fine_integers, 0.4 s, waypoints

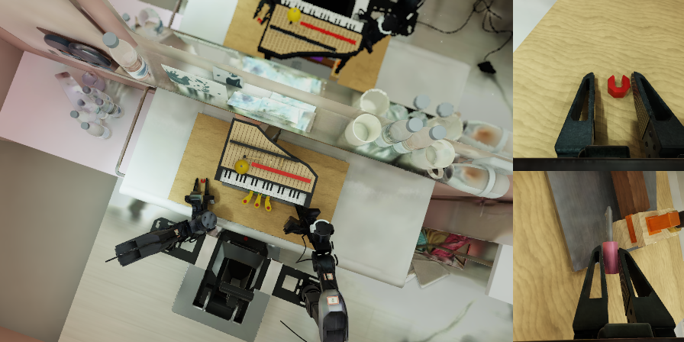R 336 -119 120, 56 58 -59, 79 -16 59, 12. L 285 249 82, 88 32 -34, 35 -94 1, 29. Camera 329 46 1296, 6 2 -100, 36 -93 0
33574,-11902,11975,19273,20329,14176,1151,28496,24887,8224,-23813,-4349,-16764,2909

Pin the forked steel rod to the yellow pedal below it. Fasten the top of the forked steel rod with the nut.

33034,-8557,12083,15908,22460,14752,0,28485,24844,8230,-23821,-4331,-16774,2952
